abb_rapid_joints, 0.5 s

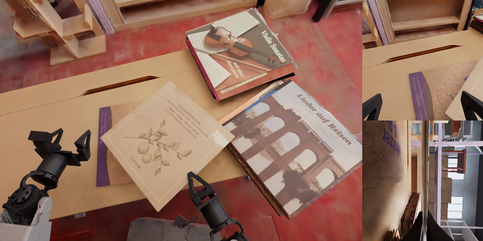R joints 37 -17 8 112 88 22 -15, 360 -109 106, 80 60 -6, 5 4 100, 4. L joints -31 4 3 -126 4 26 1, 443 250 173, 93 0 -36, 0 -100 -1, 89. Camera 280 -152 725, 37 14 -92, 11 -99 -10
T_ROB_R: MoveAbsJ [36.7,-17.0,7.8,112.3,87.6,21.6,-14.9], vmax, fine, tool0;
T_ROB_R: g_MoveTo 3.8;
T_ROB_L: MoveAbsJ [-31.3,3.5,3.2,-126.3,3.9,25.9,0.6], vmax, fine, tool0;
T_ROB_L: g_MoveTo 89.3;

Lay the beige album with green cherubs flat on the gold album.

T_ROB_R: MoveAbsJ [33.1,-14.0,14.0,111.3,91.0,19.6,-13.5], vmax, fine, tool0;
T_ROB_R: g_MoveTo 0.0;
T_ROB_L: g_MoveTo 89.2;
